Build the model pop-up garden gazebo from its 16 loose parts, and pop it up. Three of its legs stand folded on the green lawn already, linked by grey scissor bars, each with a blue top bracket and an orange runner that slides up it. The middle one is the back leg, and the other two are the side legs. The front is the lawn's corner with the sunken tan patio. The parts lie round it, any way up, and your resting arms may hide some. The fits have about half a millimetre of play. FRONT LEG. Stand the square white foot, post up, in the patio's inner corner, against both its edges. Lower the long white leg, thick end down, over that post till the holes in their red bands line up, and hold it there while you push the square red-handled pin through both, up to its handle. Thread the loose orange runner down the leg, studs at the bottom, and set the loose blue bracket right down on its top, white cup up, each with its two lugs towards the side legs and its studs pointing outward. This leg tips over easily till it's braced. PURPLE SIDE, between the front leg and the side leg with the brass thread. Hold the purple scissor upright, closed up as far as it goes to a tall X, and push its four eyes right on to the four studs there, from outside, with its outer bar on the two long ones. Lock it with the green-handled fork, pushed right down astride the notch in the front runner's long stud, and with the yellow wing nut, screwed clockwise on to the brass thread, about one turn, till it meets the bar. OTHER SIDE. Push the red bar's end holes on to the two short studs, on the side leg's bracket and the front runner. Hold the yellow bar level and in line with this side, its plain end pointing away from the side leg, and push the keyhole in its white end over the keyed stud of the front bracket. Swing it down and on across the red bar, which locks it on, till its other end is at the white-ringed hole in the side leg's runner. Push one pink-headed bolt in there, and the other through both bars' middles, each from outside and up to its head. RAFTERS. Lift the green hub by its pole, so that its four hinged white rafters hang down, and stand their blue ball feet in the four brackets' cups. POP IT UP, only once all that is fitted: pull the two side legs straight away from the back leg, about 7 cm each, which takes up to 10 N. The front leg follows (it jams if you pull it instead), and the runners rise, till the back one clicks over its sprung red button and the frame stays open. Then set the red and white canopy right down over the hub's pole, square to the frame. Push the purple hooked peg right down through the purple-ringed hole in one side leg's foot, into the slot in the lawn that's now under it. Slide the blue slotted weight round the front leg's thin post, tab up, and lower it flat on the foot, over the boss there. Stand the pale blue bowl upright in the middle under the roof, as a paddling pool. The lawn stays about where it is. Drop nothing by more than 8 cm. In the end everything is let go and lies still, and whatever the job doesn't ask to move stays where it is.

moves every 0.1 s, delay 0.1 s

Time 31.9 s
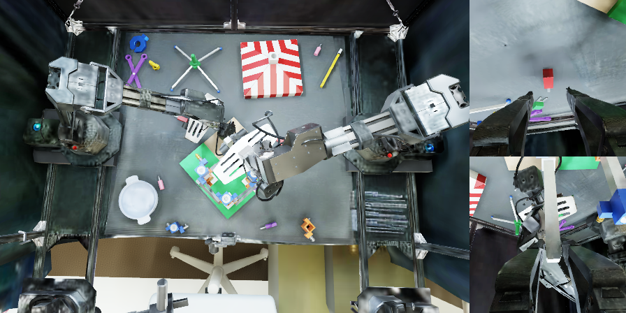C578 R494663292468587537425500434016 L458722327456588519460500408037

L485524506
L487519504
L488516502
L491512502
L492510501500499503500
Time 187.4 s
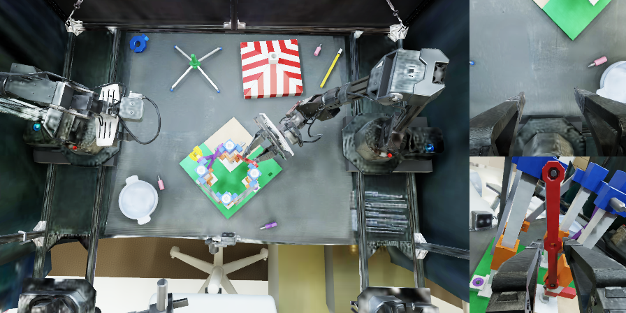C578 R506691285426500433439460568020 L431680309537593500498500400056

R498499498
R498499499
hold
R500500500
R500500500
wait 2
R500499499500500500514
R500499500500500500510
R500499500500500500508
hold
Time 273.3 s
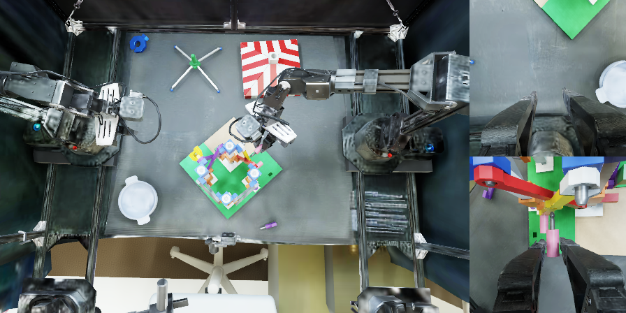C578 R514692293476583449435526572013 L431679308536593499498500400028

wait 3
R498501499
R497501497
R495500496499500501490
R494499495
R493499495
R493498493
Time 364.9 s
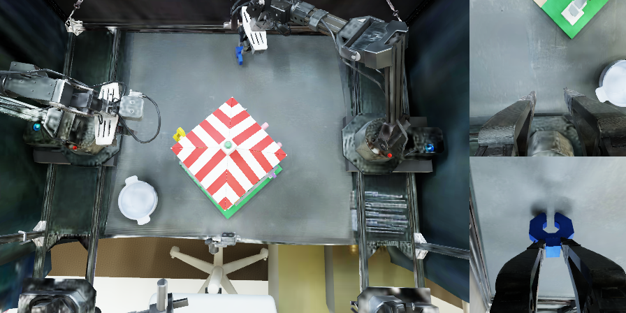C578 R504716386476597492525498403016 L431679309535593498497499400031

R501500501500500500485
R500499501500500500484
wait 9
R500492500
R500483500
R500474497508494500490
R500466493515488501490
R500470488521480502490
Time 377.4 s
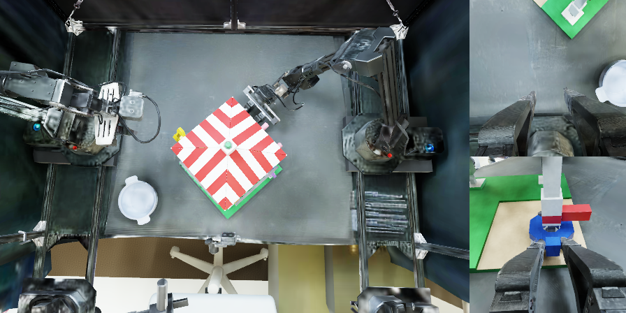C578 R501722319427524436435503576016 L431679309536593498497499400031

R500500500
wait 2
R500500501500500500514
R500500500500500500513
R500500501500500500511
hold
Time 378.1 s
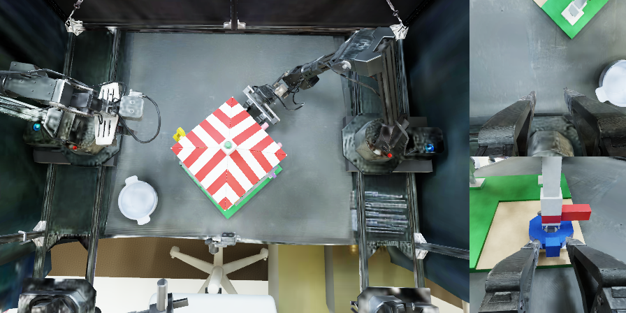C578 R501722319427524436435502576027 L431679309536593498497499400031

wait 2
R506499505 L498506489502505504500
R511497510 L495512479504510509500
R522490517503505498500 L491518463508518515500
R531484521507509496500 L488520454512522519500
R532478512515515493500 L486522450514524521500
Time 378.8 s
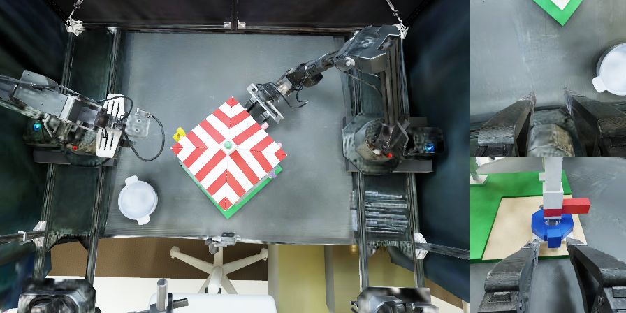C578 R505721322426527438436502577028 L429684300523597501484505401031

R529477503520520490500 L485522449515525521500
R529476493524521490500 L484522450515524521500
R530477488526520491500 L485521450514524521500
R534475486525520492500 L484521450514524521500
R538474486524520492500 L484521449514524521500
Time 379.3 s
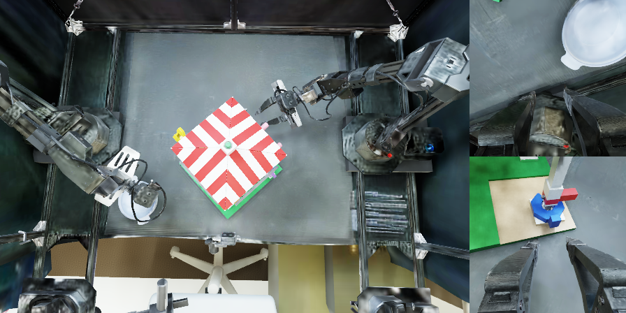C578 R517710322418552475460481590028 L422695278493598521446514417031

R541474487518519493500 L483521449513525521500
R542475488513518493500 L483521450513524521500
R542475489506518492500 L484519453512522520500
R542477488500517491500 L485516457512520519500
R542480486492516486500 L487511466509516515500
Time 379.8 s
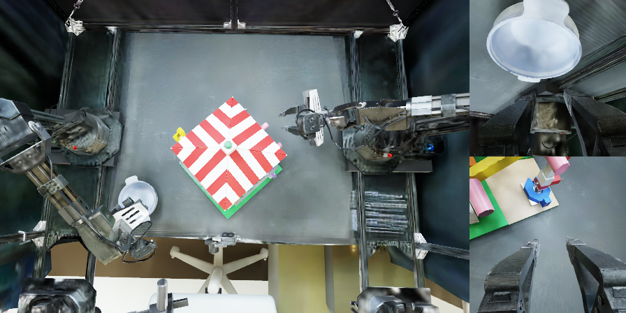C578 R533696316421560511482461590028 L416707256476585547417507445031

R541480485487515482500 L489508474507513511500
R538476483484515478500 L494501485503507506500
R537476481482514475500 L496497494500503502500
R532478482483512474500 L498494498
R527480484485510476500 L499494499
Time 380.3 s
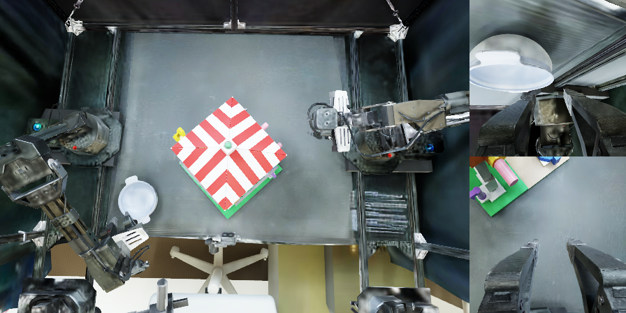C578 R550686309445582512496483599028 L413711248473577558410500457031

R519485488488507480500 L499493500
R513488492491505484500 L499493499
R506493497495503490500 L499494499
R501496499498502495500 L499495500
R498499501 L499495499
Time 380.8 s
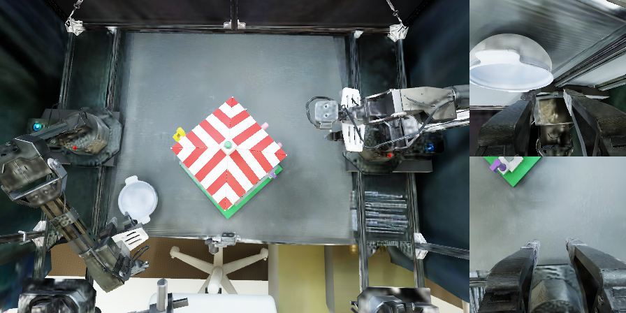C578 R558681305465594502503499600028 L413711247473577557410500457031

R497500502 L499497501
R497500501
R497500501
R498499501
R499500502
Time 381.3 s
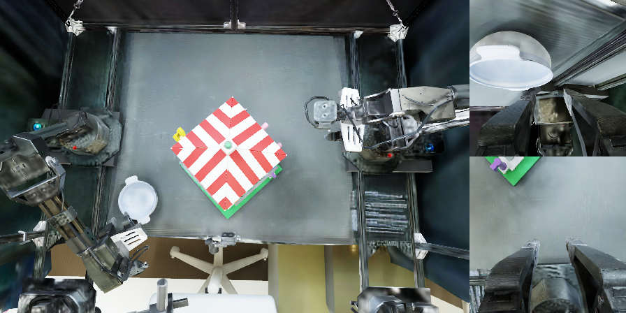C578 R558681305467594502503499600028 L413710247473578556410500457031

hold
hold
hold
hold
L498506504
L496510507
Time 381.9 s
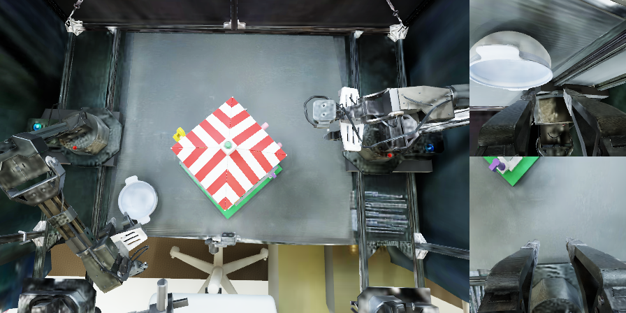C578 R557680305467594502503499600028 L413710248473578557410500457031

L493518511
L492522515501499500500
L492521515
L493519513
L494515511
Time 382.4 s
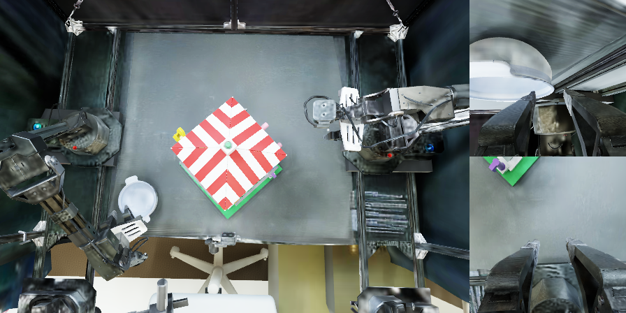C578 R557680305467594502503499600028 L410717253473577557409500457031

L495514510
L497509506
L499505504
L500502501
hold
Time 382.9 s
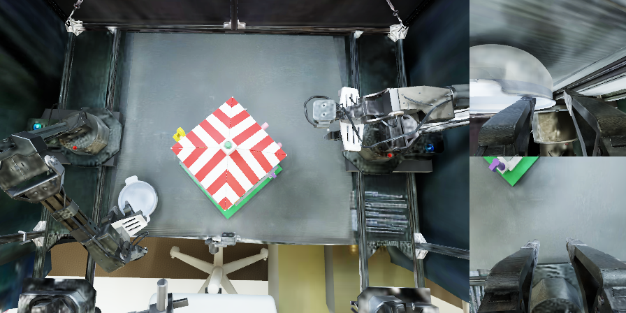C578 R557680305467594502503499600028 L408721256473577557410500457031

L500501501500499500468
L500501501500500500468
L500501501500499500482
hold
hold
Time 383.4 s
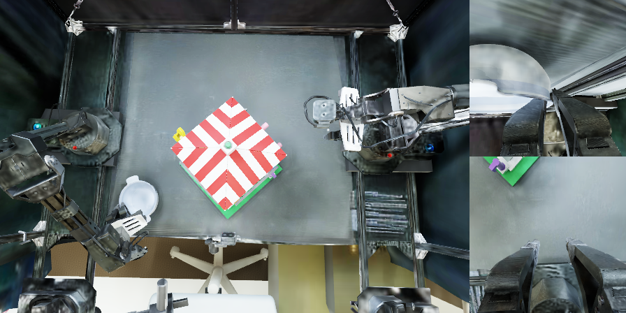C578 R557680305467594502503499600028 L408721256473577557410500457005

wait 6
L500493500
L500485500
L514475502499505500496
L527469503499511499496
L548475506498518499496
L562483510498523499496
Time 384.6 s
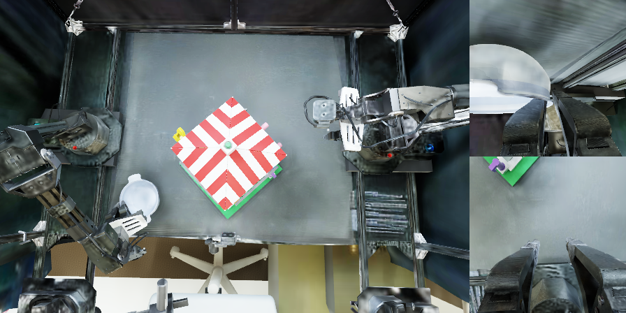C578 R557680305467594502503499600028 L413714258477577559406499465005

L571490511499526498496
L575494513500527498496
L566500510500524498496
L557506509501520498496
L541508505501515498496
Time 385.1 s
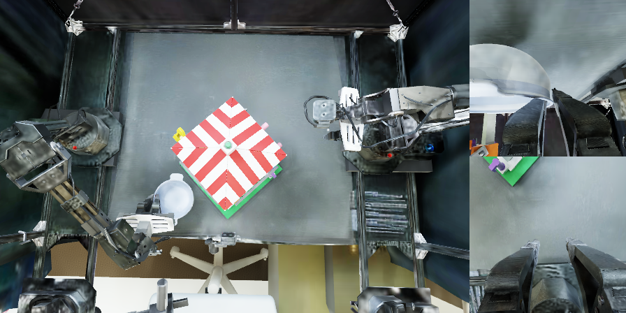C578 R557680305467594502503499600028 L441712263501578563400499503005

L529508502501510499496
L517505499500506499496
L510503498500503499496
L506501498
L505500498
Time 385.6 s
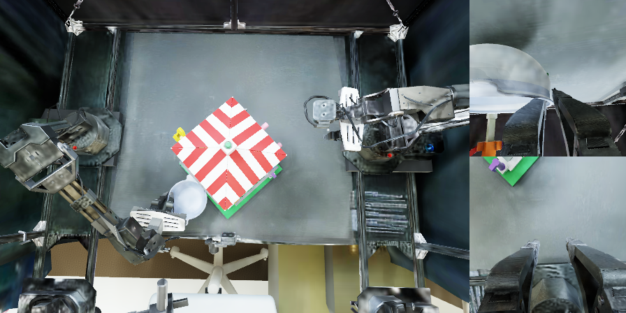C578 R557680305467594502503499600028 L449714264508578562401500514005

L504500498
L504500498
L503500499
L503500499
L502499499
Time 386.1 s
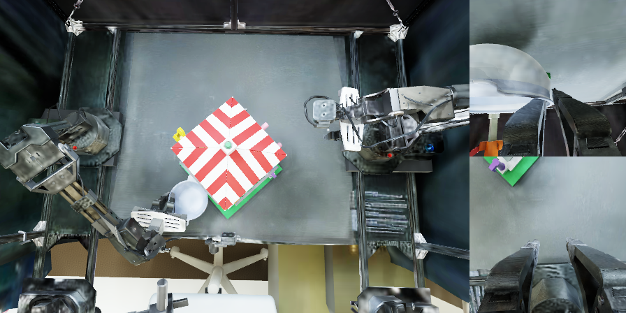C578 R557680305467594502503499600028 L450714264509577563401500515005

hold
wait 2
L506501506
L512502511
L516503515
L516504516
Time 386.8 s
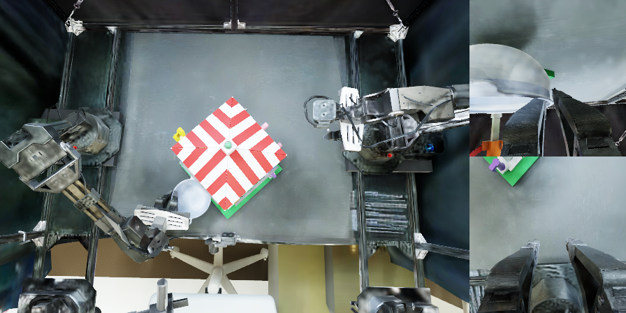C578 R557680305467594502503499600028 L453714266509577563401500515005

L516504516
L515504516
L509503511
L507503510
L506503508
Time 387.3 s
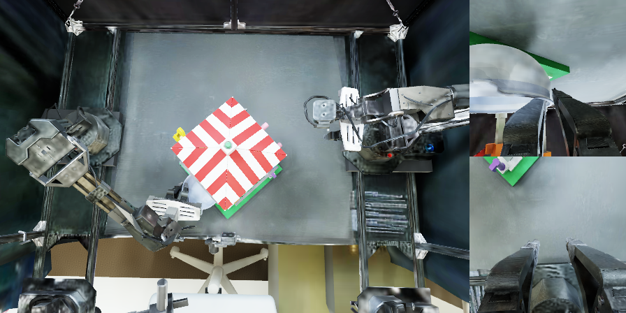C578 R557680305467594502503499600028 L460715271509577563401501514005

L507503509
L506503509
L503503506
L500504502
L498507500
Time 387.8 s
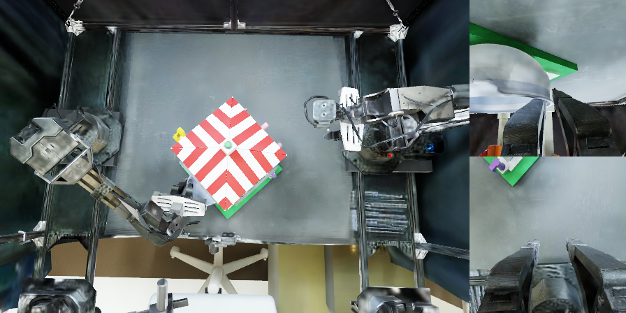C578 R557680305467594502503499600028 L463715274509577563401501514005

L498509501
L498510501
L497507501
L496505501
L497502502
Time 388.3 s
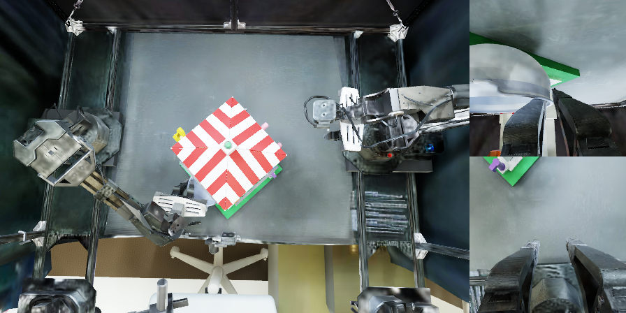C578 R557680305467594502503499600028 L463718274510578562401500515005

L496503502
L497502502
L497501501
L498501500
L498501500
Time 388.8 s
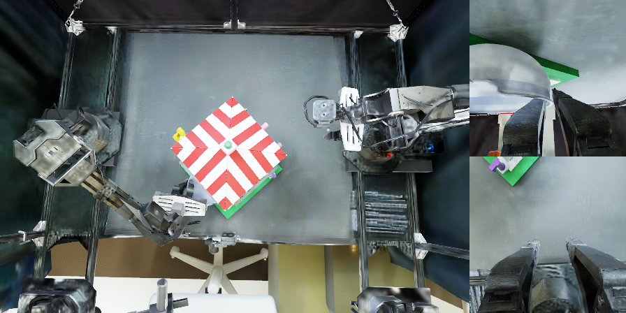C578 R557680305467594502503499600028 L463718274510577563401500515005

hold
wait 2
L499500500500499500522
L499500499500499500522
L500500500500499501516
hold
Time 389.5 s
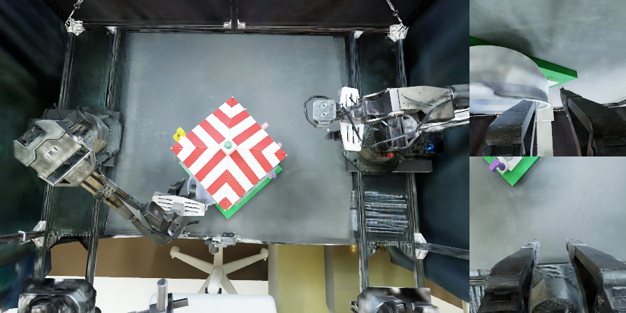C578 R557680305467594502503499600028 L462719274509577563401500514024

hold
L502500500
L503500499
L502494496
L501488490
L495479481493499499520
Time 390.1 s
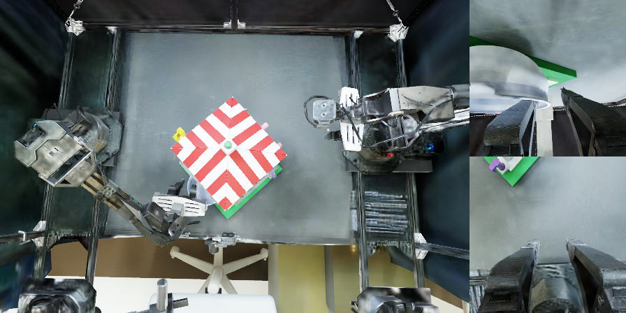C578 R557680305467594502503499600028 L462718274508577563401499513025

L489474474487499499520
L484475474477497497512
L481481478470495496500
L479488486466491496500
L479493490466489496500
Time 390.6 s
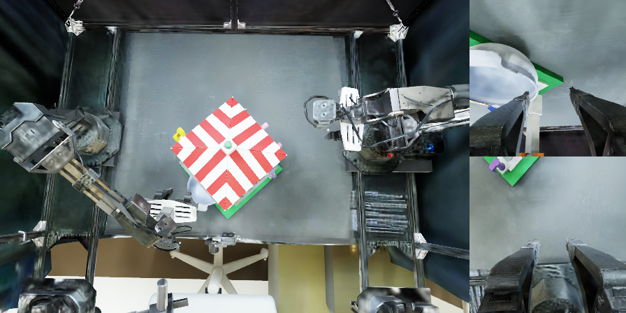C578 R557680305467594502503499600028 L456710265507591540400504508045

L479495492467487495500
L478495490467486494500
L477494489468484494500
L477494489468483494500
L477495490470482493500
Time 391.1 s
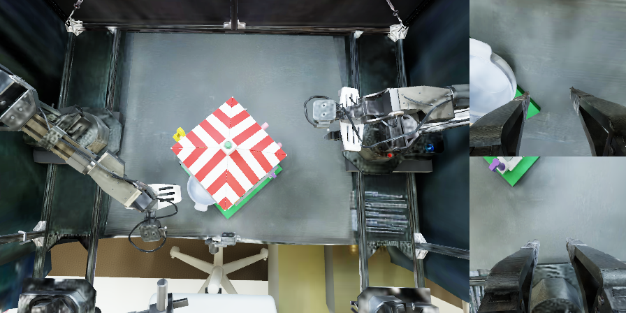C578 R557680305467594502503499600028 L447707262511599494402510485045

L477495489470481493500
L478497487470480493500
L480500485471479494500
L487505481472477495500
L492509476474476496500
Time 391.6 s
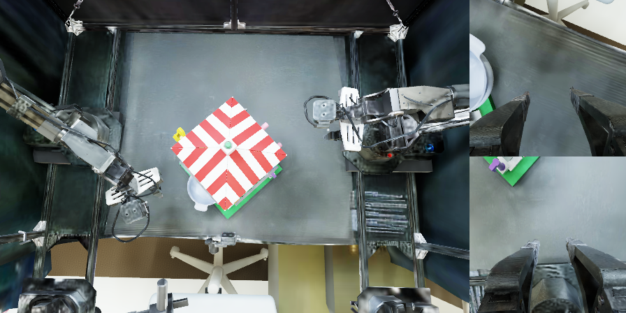C578 R557680305467594502503499600028 L439705257528586457412506454045

L498517470477474496500
L504522467481472496500
L508523474487473495500
L507519487495479495500
L510521494498476494500
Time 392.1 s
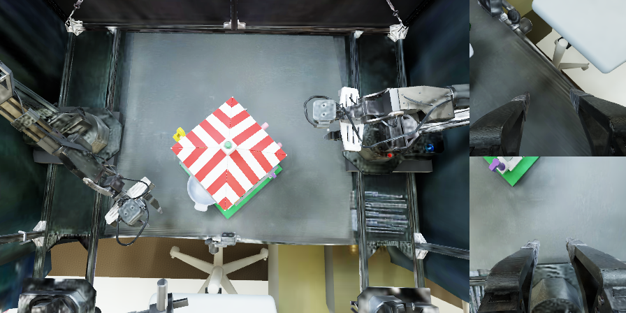C578 R557680305467594502503499600028 L439710244553567447435492425045

L516521503500471492500
L521518507502468488500
L525510512503468486500
L526506516504468485500
L524505518505468485500
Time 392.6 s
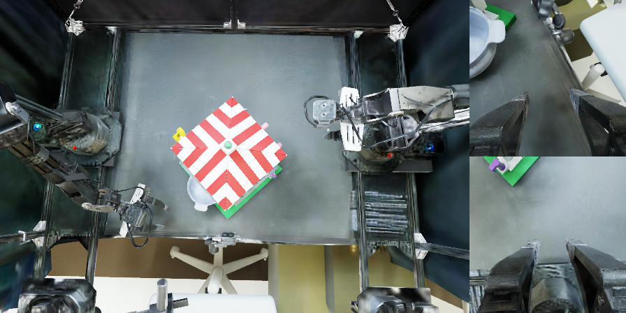C578 R557680305467594502503499600028 L447717247579557477473499404045

L522504518506468486500
L520503517505468486500
L518503516505467486500
L516503516504467486500
L515502515503467487500
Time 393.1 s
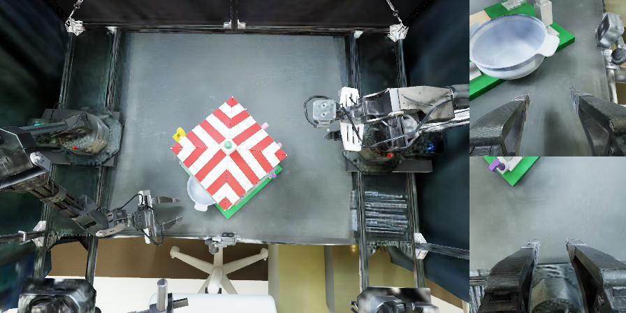C578 R557680305467594502503499600028 L456719253589540523522506403045

L513502514502469489500
L512502515501470490500
L508502513500476493500
L505501510501482495500
L502500506501490497500
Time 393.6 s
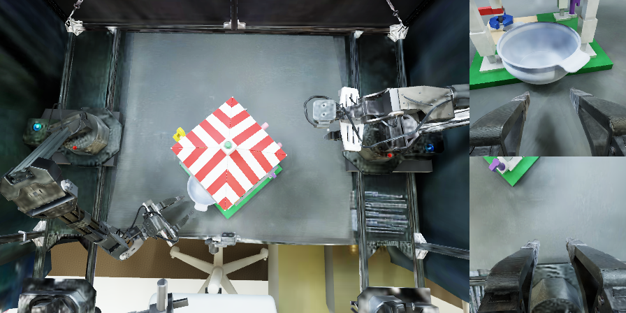C578 R557680305467594502503499600028 L461721258576528558560502420045

L500499505501495498500
L499499502
L500498502
L500498502
L500498502
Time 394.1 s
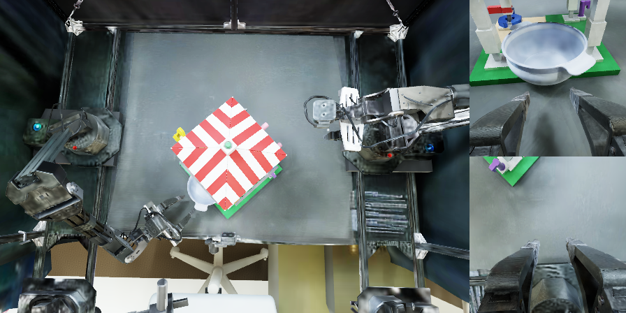C578 R557680305467594502503499600028 L461721258573527563565501424045

L500498502
hold
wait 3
L504501504
L508501507
L511503511
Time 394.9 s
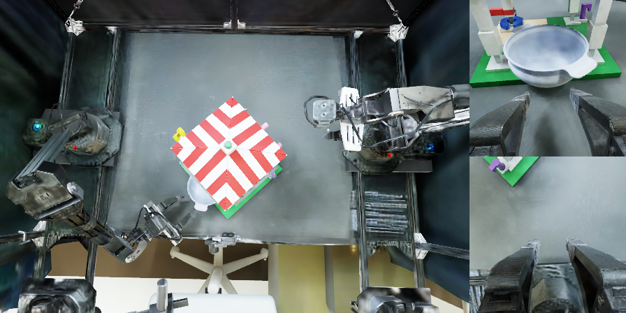C578 R557680305467594502503499600028 L462721259573526563566500424045

L511503512
L511502513
L511502514
L512501514
L513500514
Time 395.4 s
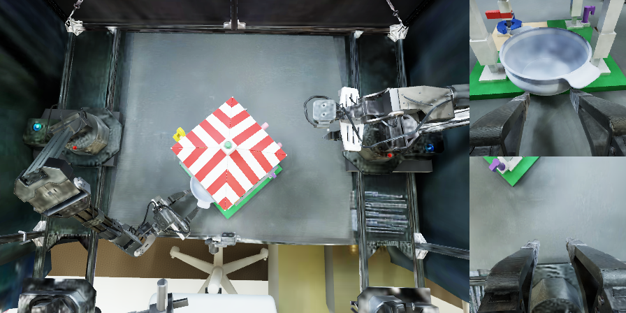C578 R557680305467594502503499600028 L467722264573526564566500425045

L513499514
L512499514
L512499513
L512498512
L513497513
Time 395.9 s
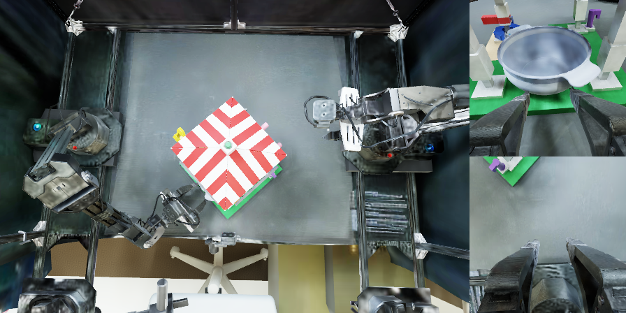C578 R557680305467594502503499600028 L473722269573526564566501425045

L513497513
L513497513
L513496512
L512496511
L510495510
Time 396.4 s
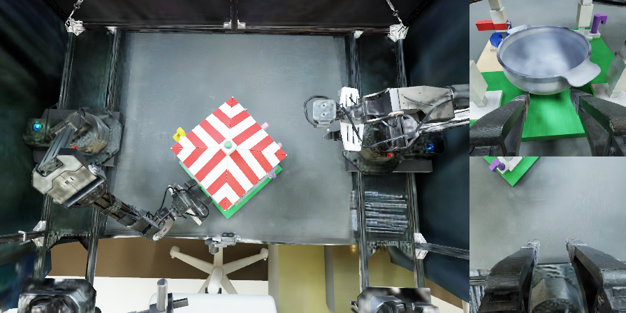C578 R557680305467594502503499600028 L479722275572526564566501425045

L508496508
L505496505
L504496503
L505496504
L506496505
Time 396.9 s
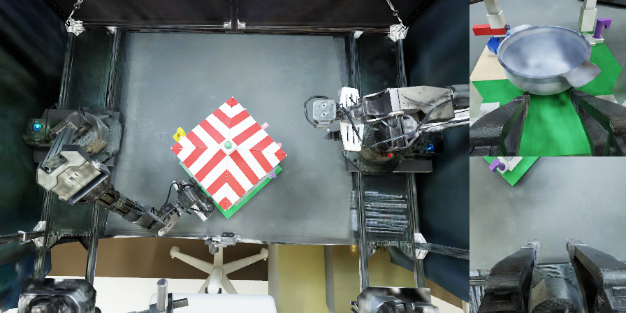C578 R557680305467594502503499600028 L482722277573526564566500425045

L506496507
L504496504
L502496502
L501496500
L500496499
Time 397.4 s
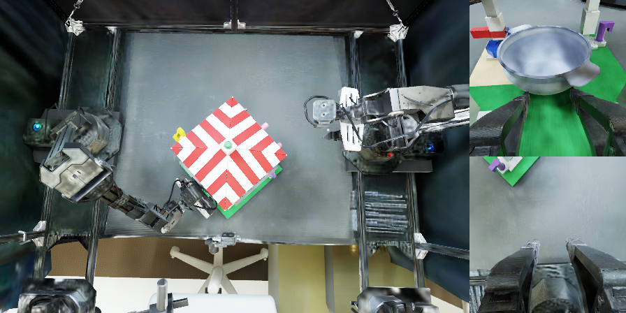C578 R557680305467594502503499600028 L484722279573526564566500425045

L500497500
L500496499
L500497500
L500498501
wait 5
L492500492
L485500486
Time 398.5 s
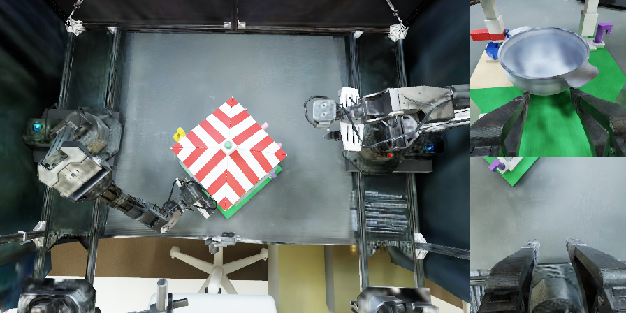C578 R557680305467594502503499600028 L484722279573526564566500425045

R500501500500500500533 L474498475
R500500500500500500533 L465498465
R500500500500500500520 L460497461
L459497461
L462490463
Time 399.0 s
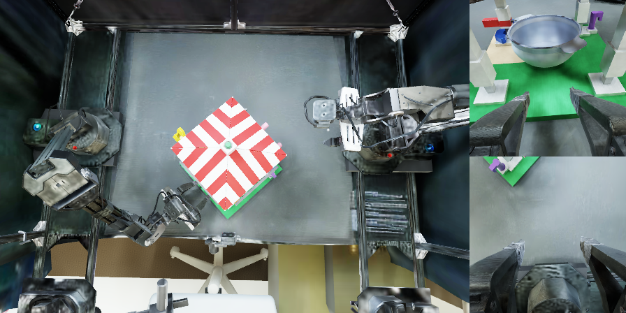C578 R557680305467594502503499600059 L472721269573526564566501425045

L464485464
L470476470
L475471475
L483473482498499499515
L488478487499499499515
